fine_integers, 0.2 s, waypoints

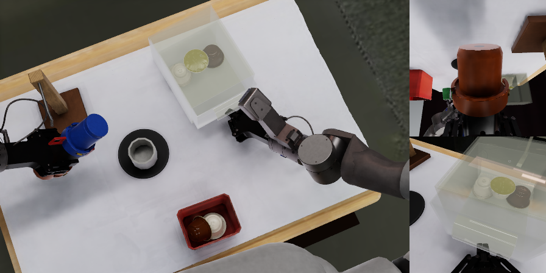R 412 -183 38, 72 40 -57, 48 -88 0, 0. L 441 158 138, -3 -73 -68, 100 -3 0, 48. Camera 97 9 1214, 24 -10 -97, -39 -92 0
41236,-18323,3773,-25131,-6437,-13187,0,44115,15832,13834,17667,17142,-7752,4795

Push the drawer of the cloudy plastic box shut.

43990,-17957,3973,-24868,-6593,-13308,0,44133,15880,13756,17719,17099,-7762,3358
